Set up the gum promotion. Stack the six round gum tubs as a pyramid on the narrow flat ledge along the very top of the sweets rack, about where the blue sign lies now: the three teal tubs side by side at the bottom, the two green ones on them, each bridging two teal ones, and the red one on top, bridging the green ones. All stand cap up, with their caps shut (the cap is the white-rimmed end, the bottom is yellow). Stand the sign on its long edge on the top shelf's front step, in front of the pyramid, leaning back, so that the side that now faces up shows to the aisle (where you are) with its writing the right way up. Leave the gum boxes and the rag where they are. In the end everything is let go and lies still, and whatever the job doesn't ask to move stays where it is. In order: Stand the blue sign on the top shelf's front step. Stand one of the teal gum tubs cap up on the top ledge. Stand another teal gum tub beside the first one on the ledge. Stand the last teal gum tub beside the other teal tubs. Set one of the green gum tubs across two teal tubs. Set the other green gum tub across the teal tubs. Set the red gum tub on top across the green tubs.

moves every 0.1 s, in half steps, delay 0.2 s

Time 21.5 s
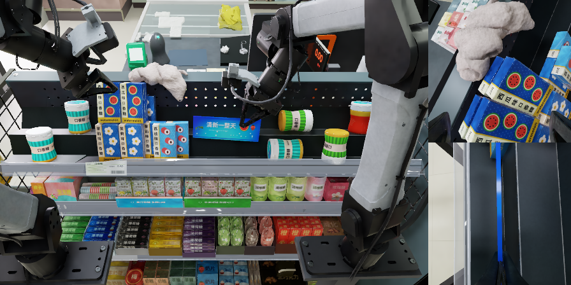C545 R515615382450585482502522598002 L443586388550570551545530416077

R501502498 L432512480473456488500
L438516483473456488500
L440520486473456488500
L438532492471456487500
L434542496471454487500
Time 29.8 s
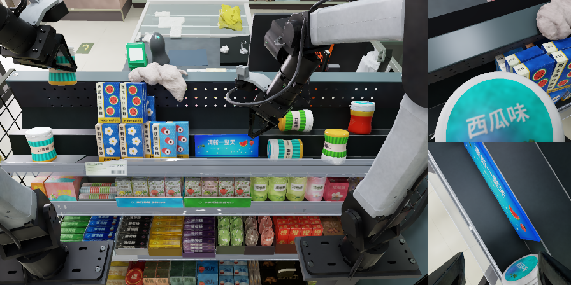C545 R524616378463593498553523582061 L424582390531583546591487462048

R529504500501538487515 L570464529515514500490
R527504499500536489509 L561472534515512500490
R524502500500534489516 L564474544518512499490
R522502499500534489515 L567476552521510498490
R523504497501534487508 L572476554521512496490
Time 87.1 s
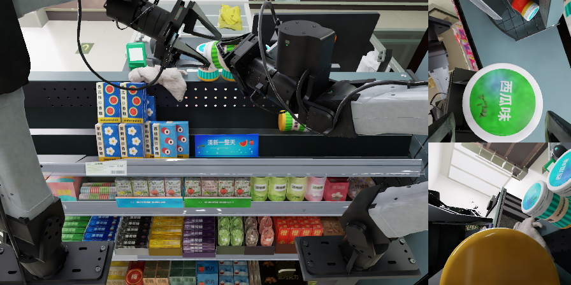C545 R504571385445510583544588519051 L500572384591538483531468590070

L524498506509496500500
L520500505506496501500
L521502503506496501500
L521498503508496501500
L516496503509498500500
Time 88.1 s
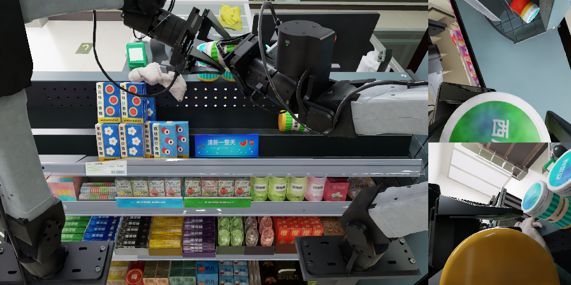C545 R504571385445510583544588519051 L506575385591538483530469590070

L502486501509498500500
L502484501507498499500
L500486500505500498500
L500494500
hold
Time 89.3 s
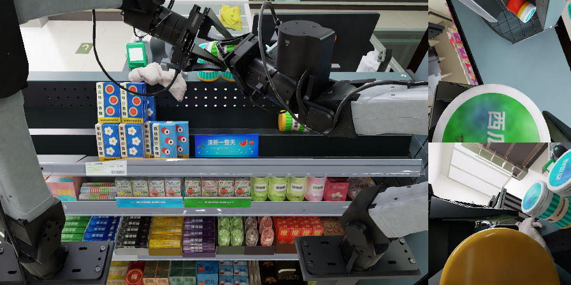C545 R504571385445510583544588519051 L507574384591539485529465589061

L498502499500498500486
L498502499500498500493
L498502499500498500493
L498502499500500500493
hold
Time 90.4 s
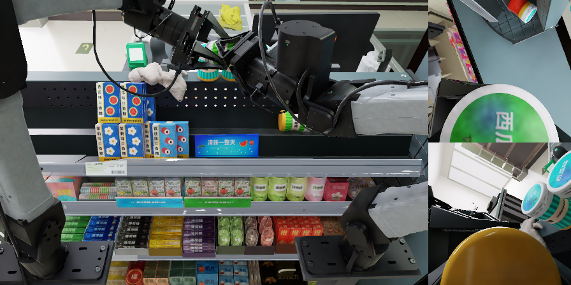C545 R504571385445509583544588519067 L507574384591539485529466589052

R503500503
R503502503
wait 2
R516500483
R531498466
R542496451
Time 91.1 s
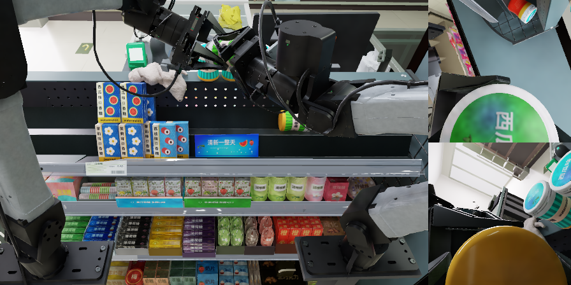C545 R504571385445509583543588519076 L507574384591539486529466589052

R548496447
R546510451494504493500
R545516452493504492500
R544526461491504487500
R545540472489506480500
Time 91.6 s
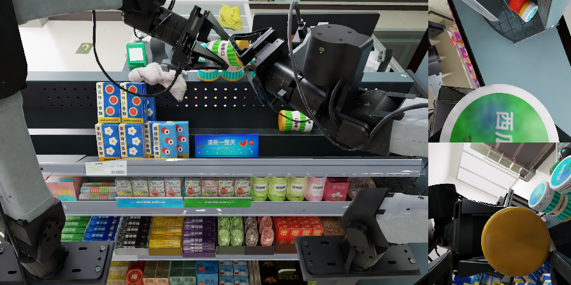C545 R512566375444504582540589523076 L507574384591538485529466589052

R547564493484506467500
R549586509482508452500
R551596519480508443506
R550590516481504441506
R549584513482500442509
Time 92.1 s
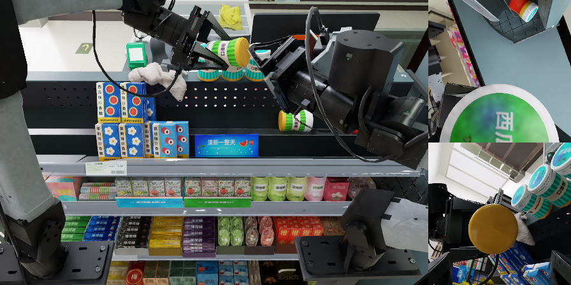C545 R521570372448513584551584518077 L507574383591538485529466589052

R549576513482498442506
R547570512484498442509
R545564512485498445506
R547562512485498445507 L504498506515500507490
R550560516487500446500 L508494510529502513490
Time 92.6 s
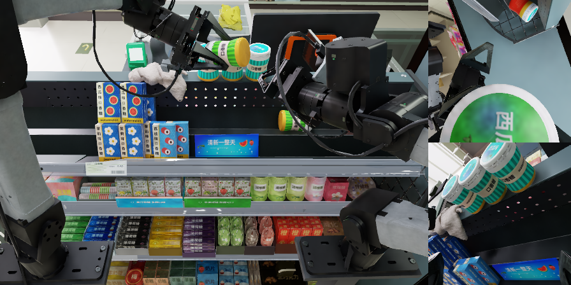C545 R531587376461539583578563507091 L507574384591539485529466589052

R552558517488500444500 L512490517542506519490
R554556518490500445500 L516486518550508520490
R559554520491504443500 L513496519550510525490
R563556520491506443500 L509510519547510528490
R565560521489506442500 L508514521547510528490
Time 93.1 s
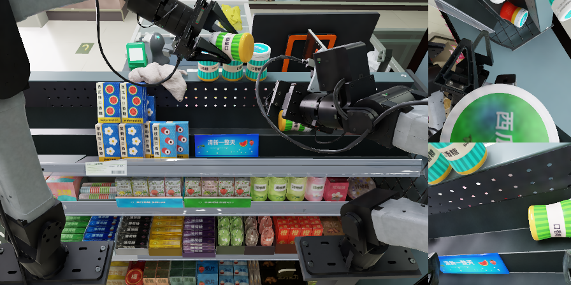C545 R539600380477557579594534503096 L509571385588548492535451580051

R565560521490506445500 L505514522547510528490
R553544515495506458500 L503512517536506523490
R536522507499504473500 L504506520537508521490
R524498506504504486500 L505506522540508523490
R517492506505506494500 L508502526546512525490
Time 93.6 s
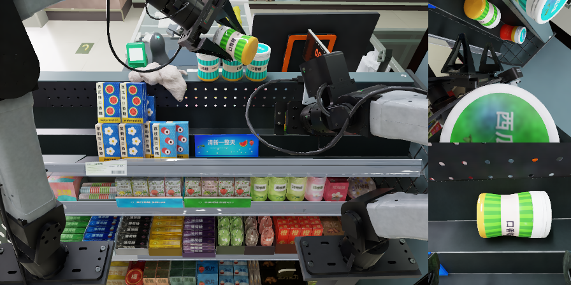C545 R548613383497569572600503501096 L510571388579561501547438563051

R516494503504506495500 L508502526549514528490
R514496502502506496500 L506502527550514531490
R513496499501506498500 L503504528549514533490
R511498500501506498500 L501506527549514533490
R507498499 L500506529549514533490
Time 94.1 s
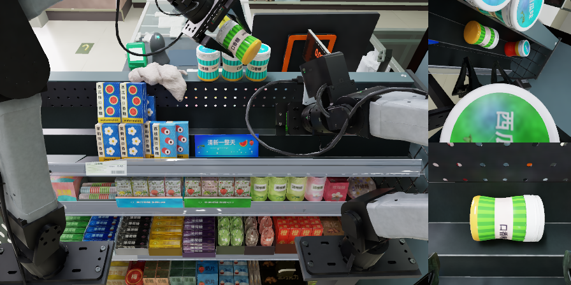C545 R549612383500568574600499501096 L512570390570570511561432541051

R505502498 L500504529549514533490
L501502531551514534490
L503498532551516534490
R501504498 L502498534550516536490
R501504498 L502496534549516537490
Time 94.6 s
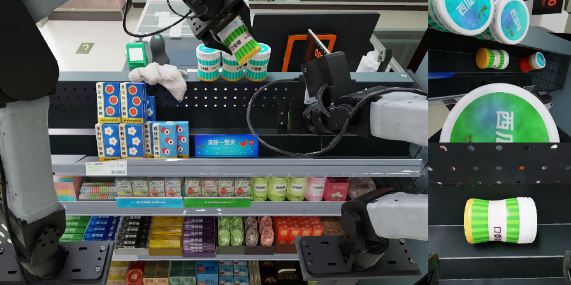C545 R550612384502567574600498499096 L512570392558578525577438516051

L500498533548514539490
L499496532548514539490
L497496531546514538490
L496494533548514539490
L498492534548514539490
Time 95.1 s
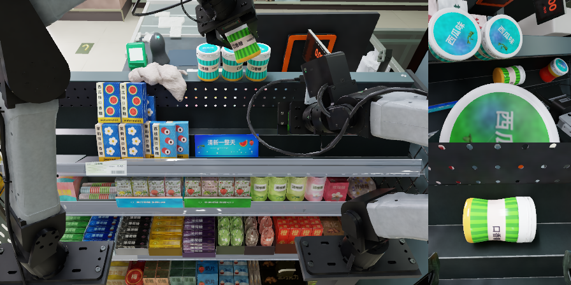C545 R550612384502567574600498498096 L514570395546580538588454491051

L500490535548514539490
L503490537548514539490
L504490539548512539490
L504488539548512539490
L502490534537506530490
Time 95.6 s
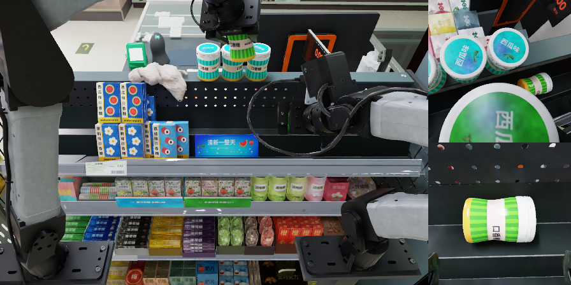C545 R551612384502567574600498498096 L513570396532579552594480472051

L499494530527502519490
L499498526517498510490
L501500522513496506490
L502500521512496503490
L504500520510494502490
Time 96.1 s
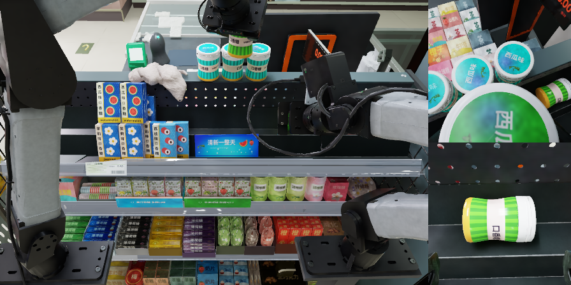C545 R551612383502567574600498498096 L513569398526575561593497464051

L504502515508496501490
L504500511
L503498503
hold
hold
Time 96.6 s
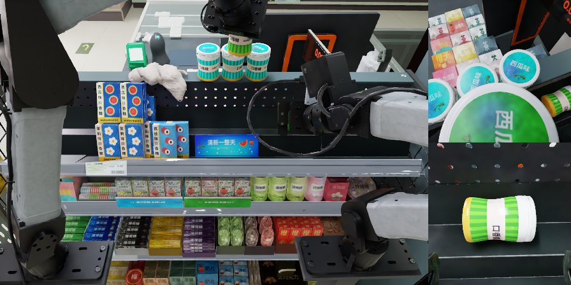C545 R551612383502567574600498498096 L514569401523572565594500466051

hold
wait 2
R501512513499498502500 L506502520
R501524527 L513504543
R500532539 L519504559
R494526548506496505500 L518502563501500498490
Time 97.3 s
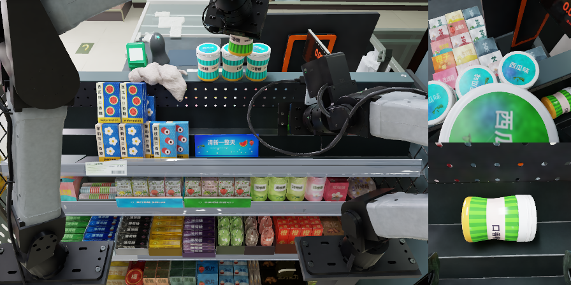C545 R551614384502568573600499498096 L515569402523572566594501465051

R490522552509494504500 L508502554
R487508558515494505500 L505500542
R486500551514494504500 L505500528
R489496543514496504500 L502502516
R491494540512496503500 L497504507
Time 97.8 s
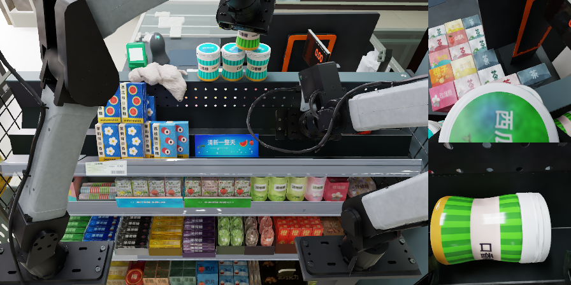C545 R552624390502572570600499497096 L519571413523571567594502467051

R493496536511496500500 L496502505
R492496532511496500500 L496504505
R492492532511496500500 L496506505
R494486528510498502500 L496504505
R495486522508498501500 L496502505
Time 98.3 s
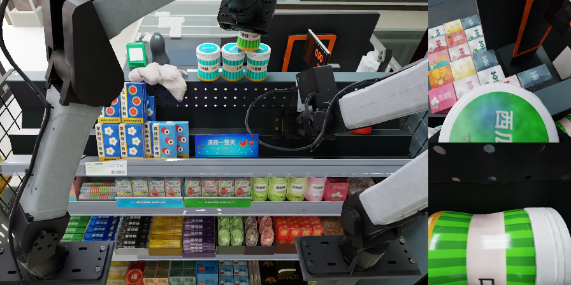C545 R551627394501571571600500498096 L520573414523571567594502466051

R494482519508498501500 L496502505
R494482517508498501500 L494504504
R494484517508498501500 L491504500
R493484515506498501500 L489504500
R494486513506498501500 L488504497
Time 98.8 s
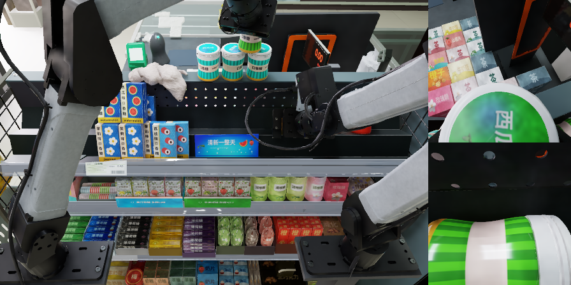C545 R551627396501570572600500498096 L521574415524570568594501466051

R495486511 L488504497
R496488509 L488504497
R498492505 L486504496
R498496504 L488504497
L489504495
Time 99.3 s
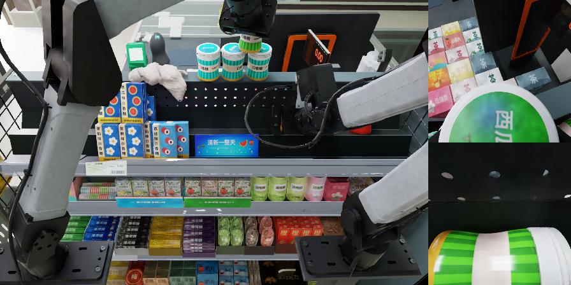C545 R551625397500568573600501499096 L521574415524570567594501466051

L491504496
L492504494
L492504494
L494502495
L495502496
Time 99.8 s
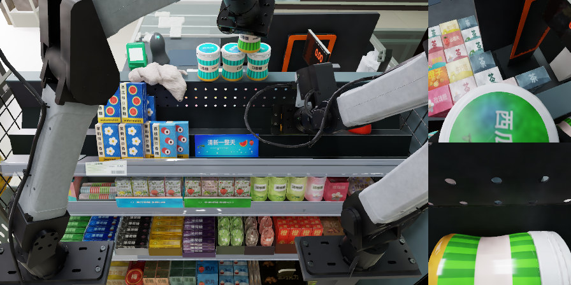C545 R551625398500567574600501499096 L520574415525570567594499465051

L499502497
hold
hold
hold
hold
hold
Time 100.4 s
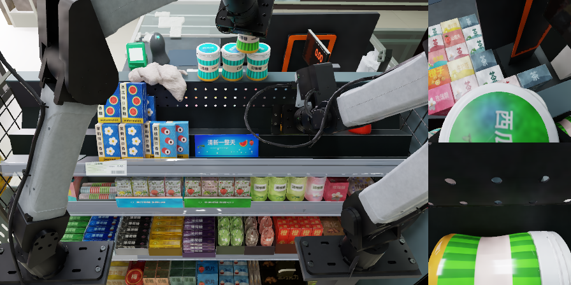C545 R551625398500568574600501499096 L519574415524571566594500465051

hold
L504502502
L504502502
L504502502
R501502498500500500493 L504502502503500499514
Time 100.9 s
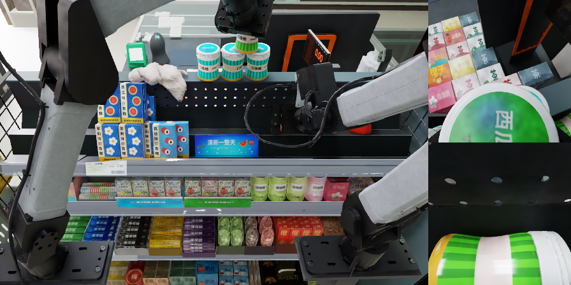C545 R551625398500568574600501499096 L519574414524572566594500465051

R501502498500500500493 L504502502503500499514
R501502498500500500486 L504500502503500499510
R501502498500500500486 L506490505504500495500
R501502498500500500486 L506486507504500495500
R501502498500500500486 L506486507504500495500
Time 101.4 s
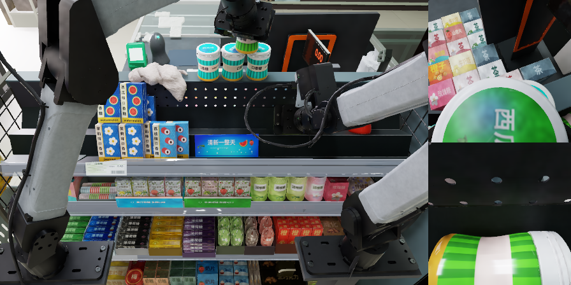C545 R551625398500568574600501499082 L518576414523573564594502465064

R501502498500500500486 L506486505504500495500
R501502498500500500486 L506488505504500495500
R501502498500500500493 L505488504504500495500
R501502498500500500493 L503490503
R500482496509500500493 L496476485
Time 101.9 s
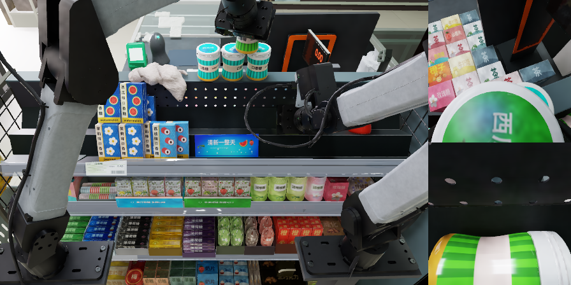C545 R551625398500568574600501499073 L519576414523572565594501465064

R501462494516500498490 L488460468
R497442492525498498490 L478444455
R495428496532498497490 L469428447
R480426495537488490490 L458432446498510505500
R471430496540480485490 L448446450495518511500
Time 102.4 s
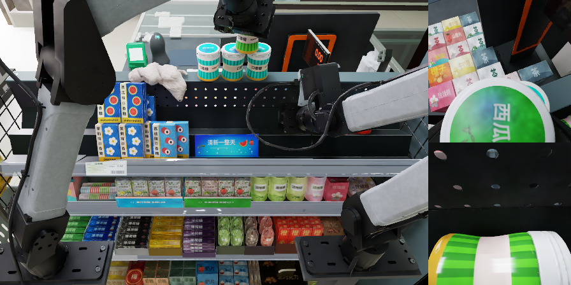C545 R551621396499562578600502500073 L518573412524572566594501465064

R460426497541474481490 L439472455490528517500
R454418499544472480490 L440490458488536521500
R453418501547472479490 L436508462486540522500
R458424501547472479490 L441514460485544524500
R461430498547472479490 L445514456485546519500
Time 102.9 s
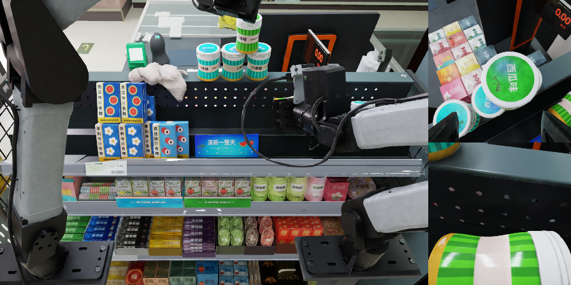C545 R543610395490545589598492516073 L510562405529573562588505453064

R460428497548470480490 L450508451486546518500
R451422496551468484490 L450506449489546515506
R445416495551466484490 L452504450491548511506
R440416493553464484490 L455506449491548509505
R438418492551462484490 L458504448490548507500
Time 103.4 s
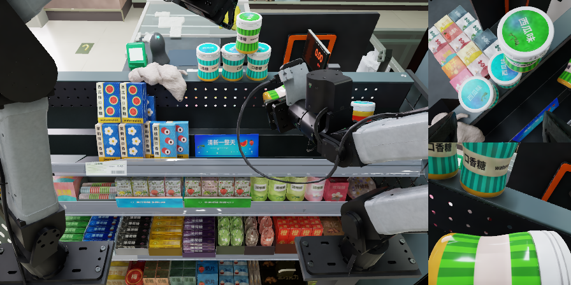C545 R537602394478527594592474529073 L500562400534578552574511434068

R441428489549464483490 L460504447490548507500
R445430486549464483490 L461504445490548507500
R444432484550462485490 L462506443492546503500
R445432482550462485490 L462506439494546499500
R445432480551462484490 L463504437495546498500
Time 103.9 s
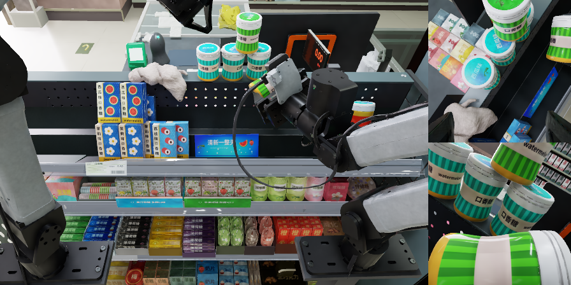C545 R527593393460508591580455539073 L491560395542580542555514417071

R446430478553462484490 L466498439498546495500
R447430481553462484490 L471498443498546495500
R447430481555462485490 L475502443496544494500
R446424482555462485490 L476502441497544492500
R447422481556462488490 L471502437498542490500
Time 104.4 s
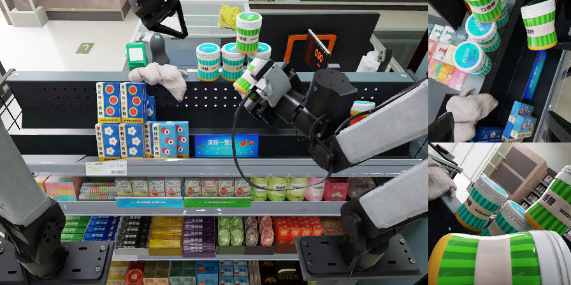C545 R517588391439495579563436544073 L482559388551579533534517408071

R447426481556462488490 L472498435499542488500
R448434479555462485490 L474494436499540487500
R448442479553462484490 L489496447497532488500
R449446477551464484490 L501504459493522490500
R451454478549464483490 L508508467490516493500
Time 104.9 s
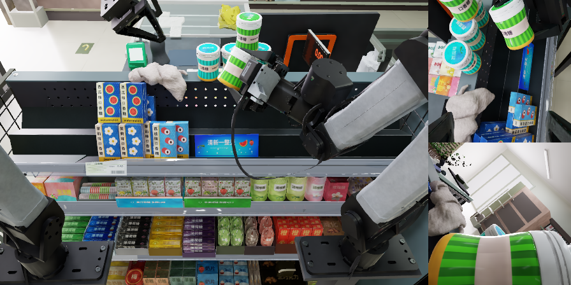C545 R508580389421483559545419538073 L475557382559576526516521404071

R453460479548464482490 L508508473489510495500
R454468479548464482490 L505508474487508494500
R456472480546464481490 L504508476487506494500
R456478480544466480490 L503508479489504495500
R455480482544466480490 L501504487493502497500
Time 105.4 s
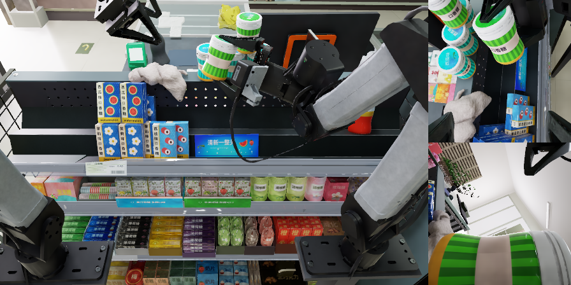C545 R498573386408479534529407522073 L476557379562575522510521403071

R453490483539468480490 L499500493
R456498487533470480490 L499496497
R463504485523476482490
R465506484518478484490
R468508488515480487490
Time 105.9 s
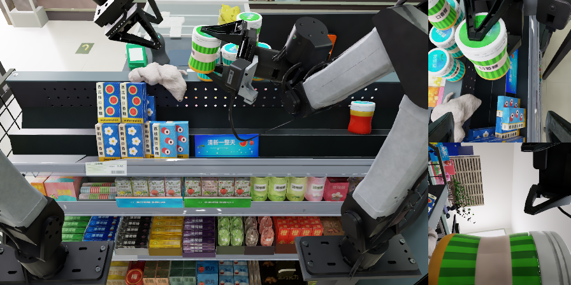C545 R491569384402483510517401499073 L476558377564575518508517402071

R469506491515482487490
R475506493509486489490
R476504494509486491490
R476504494509486491490
R474502495511486490490
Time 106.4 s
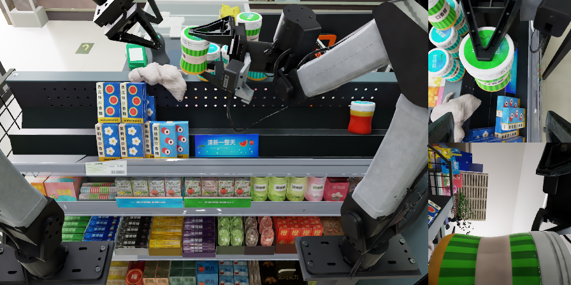C545 R487569382401489499511401489073 L476558377564574518508516402071

R480502495506490492490
R485504495502492495490
R491506496498496495490
R490504498
R490500498
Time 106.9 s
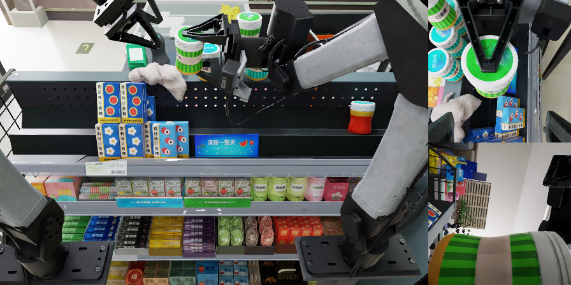C545 R485569381401494492508402483073 L476558377564574518508516402071

R492496499
R494496499
R496496500
hold
hold
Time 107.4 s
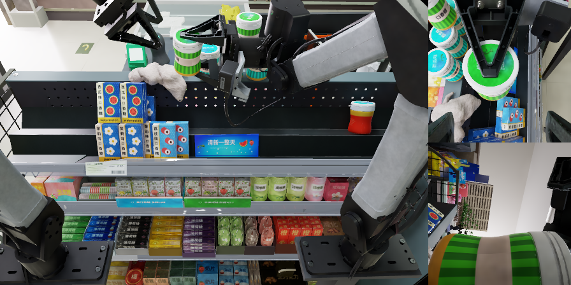C545 R484570381401495491507402484073 L476558377564574518508517402071

hold
hold
hold
L510514507
L518526513503500497500
L529540518
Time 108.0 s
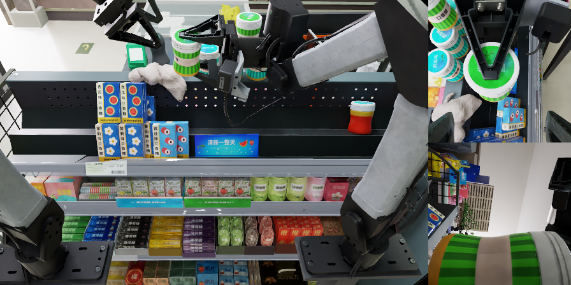C545 R483570381401495490506401484073 L476557377564574518508517402071

L536550518503500497500
L544546520
L540538518
L536530516
L525520513
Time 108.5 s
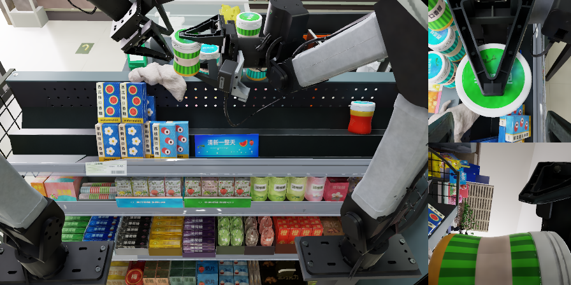C545 R483570381401495490506401484073 L481565380565574519507518402071

L521522512
L518524508
L520528505
L518528504
L517528506
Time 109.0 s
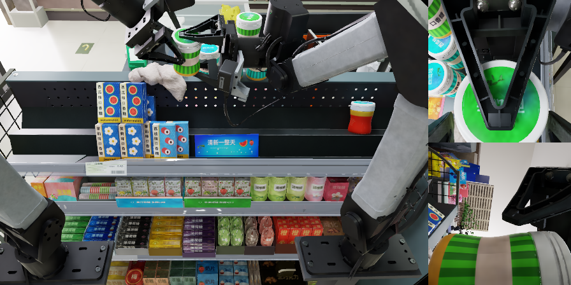C545 R483570381401495491506401484073 L485568382566572521508521403071

L517530506
L518532504
L516528503495498502500
L512524503493498501500
L507524503493498501500
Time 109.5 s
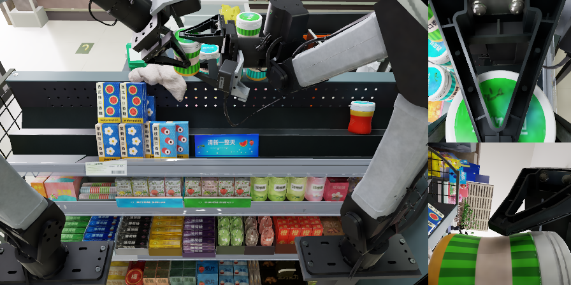C545 R483570381401495491506401484073 L487569382566572522509522403071

L505524502493498501500
L506524501495500502500
L506524501495500502500
L504522500495500502500
L504514500
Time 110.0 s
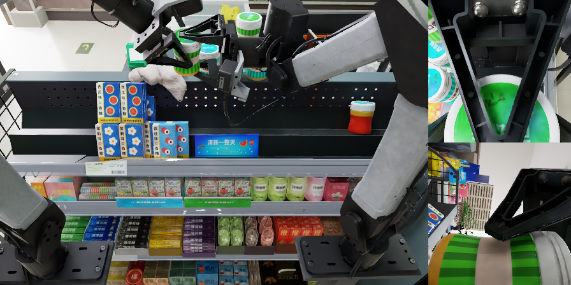C545 R483570381401495491506402484073 L488570383566572522509522403071

L503506499
hold
hold
hold
hold
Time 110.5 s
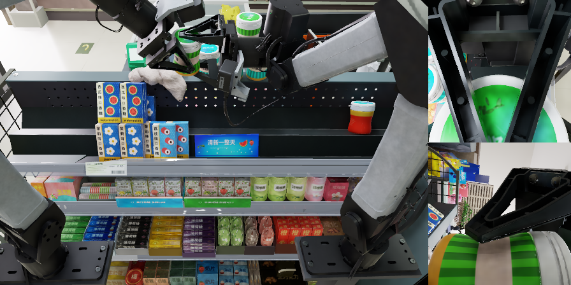C545 R483570381401495491506402484073 L488572383566573521509520402071

L500500500500500500493
L500498500500500500493
L500500500500500500486
L500500500500500500486
L500500500500500500486
L500498500500500500486
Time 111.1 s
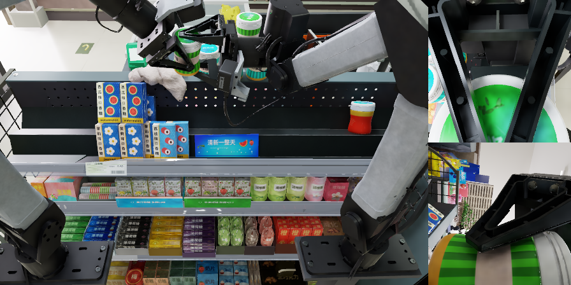C545 R483570381401495491506402484073 L488572383565573521509520402056

L500498500500500500486
L500500500500500500486
L500500500500500500493
L500498500500500500493
L500498500500500500493
